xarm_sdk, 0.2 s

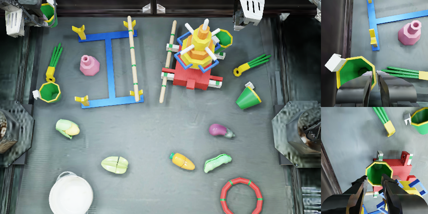R 292 -239 167, -17 19 -97, -98 8 18, 20. L 321 327 127, 10 -47 -88, -99 0 -12, 4. Camera -151 -21 908, 26 0 -97, 0 -100 0
right.set_servo_cartesian([292.4, -239.3, 167.5, 169.3, 9.8, -96.3])
right.set_gripper_position(281)
left.set_servo_cartesian([320.6, 326.6, 126.6, -172.3, -27.9, -93.6])
left.set_gripper_position(58)

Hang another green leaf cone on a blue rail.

right.set_servo_cartesian([275.0, -255.9, 164.6, 167.3, 13.1, -94.9])
right.set_gripper_position(287)
left.set_servo_cartesian([308.7, 314.8, 148.6, -171.7, -26.4, -94.8])
left.set_gripper_position(0)
